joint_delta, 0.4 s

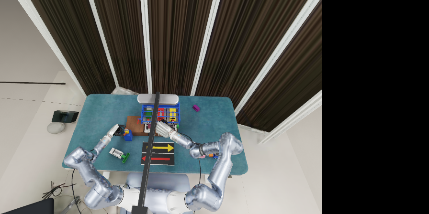R joints 72 -61 12 -113 -55 43 -84, 449 -37 254, 48 -12 -87, 24 97 0, 36, tips -22 95 111, -39 125 133, -34 77 77, -48 82 64, -65 80 58. L joints -44 -82 12 -63 73 64 -64, 458 251 110, 4 -94 -34, 100 4 3, 12, tips -6 102 109, 12 111 143, 13 82 72, 32 78 72, 49 80 66. Camera -93 -35 1273, 56 3 -82, 5 -100 0

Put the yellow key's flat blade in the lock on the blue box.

R500500500500500500500499 L499501503504509496490515t500499503i500503501
